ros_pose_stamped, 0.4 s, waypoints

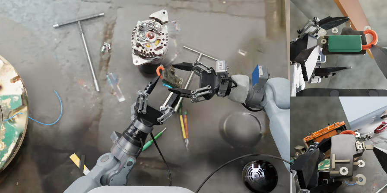R 409 -69 387, 13 99 6, 93 -10 -36, 80. L 393 -62 384, 79 -52 32, 30 79 54, 74. Camera 107 -3 1456, 22 0 -97, 2 -100 0
right_pose: {position: {x: 0.4089, y: -0.0687, z: 0.3873}, orientation: {x: -0.590, y: -0.347, z: -0.450, w: 0.574}}
right_gripper: {position: 0.0801}
left_pose: {position: {x: 0.3928, y: -0.0624, z: 0.3835}, orientation: {x: 0.327, y: 0.484, z: 0.012, w: 0.812}}
left_gripper: {position: 0.0738}

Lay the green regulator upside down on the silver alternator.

right_pose: {position: {x: 0.4080, y: -0.0689, z: 0.3866}, orientation: {x: -0.590, y: -0.349, z: -0.449, w: 0.573}}
right_gripper: {position: 0.0758}
left_pose: {position: {x: 0.3928, y: -0.0625, z: 0.3835}, orientation: {x: 0.327, y: 0.484, z: 0.012, w: 0.812}}
left_gripper: {position: 0.0332}
